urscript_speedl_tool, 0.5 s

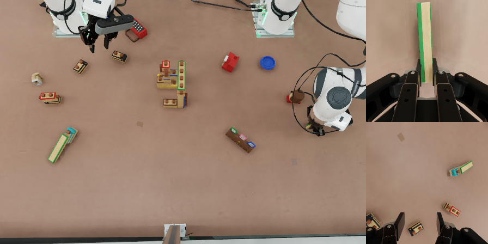R -284 736 523, -29 92 -27, -72 -40 -57, 52. L 587 1024 331, 26 96 4, 17 0 -98, 16. Camera 1050, 1 95 32, 100 -2 0

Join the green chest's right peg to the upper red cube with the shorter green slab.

speedl(in_tool([0.044, -0.106, -0.035, -0.35, 0.08, -0.26]), a=5) # right
rq_move(106) # right
speedl(in_tool([-0.037, -0.049, -0.121, 0.01, -0.12, 0.01]), a=5) # left
rq_move(255) # left
